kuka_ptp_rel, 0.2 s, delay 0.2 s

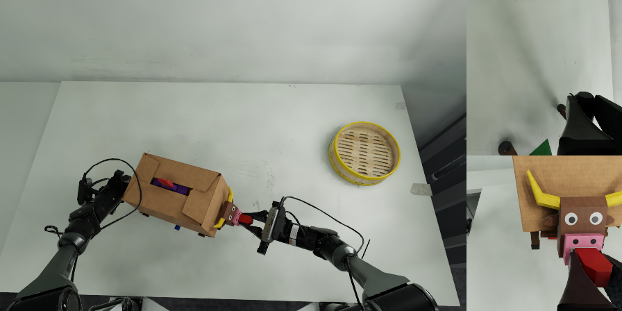R joints 19 91 -25 -65 -56 29, 242 -39 133, 31 90 -31, 95 -33 -1, 21. L joints 16 84 -36 -92 17 32, 364 336 93, 73 -9 -68, 62 -33 71, 22. Camera 62 -21 943, 42 2 -91, 2 -100 -2

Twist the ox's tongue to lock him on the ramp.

R: PTP_REL {A1 -0.15, A2 -0.13, A3 -0.02, A4 -0.25, A5 0.00, A6 0.19}
R: GRIP(0.0)
L: PTP_REL {A1 -0.07, A2 0.05, A3 -0.02, A4 -0.30, A5 -0.08, A6 0.25}
L: GRIP(0.0)
